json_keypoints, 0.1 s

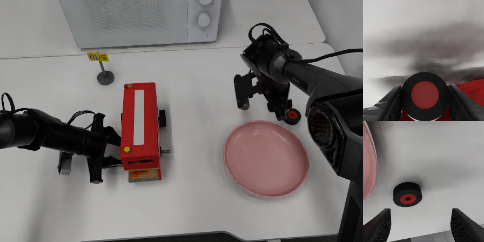R 436 -339 83, 15 -46 -87, 98 -2 19, 60. L 328 69 39, 8 -63 -77, 100 1 10, 45. Camera 0 -54 693, 53 -4 -85, -7 -100 0
{"right": {"points": [417.4, -282.9, 187.8, 396.3, -337.7, 75.7, 475.4, -339.4, 90.6]}, "left": {"points": [317.5, 144.4, 132.4, 360.0, 69.6, 42.6, 295.0, 68.8, 36.2]}}

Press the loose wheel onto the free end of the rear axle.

{"right": {"points": [417.2, -303.3, 172.0, 391.1, -363.4, 63.9, 470.1, -358.3, 71.2]}, "left": {"points": [317.5, 144.3, 132.4, 355.0, 69.6, 42.0, 300.3, 68.9, 36.6]}}
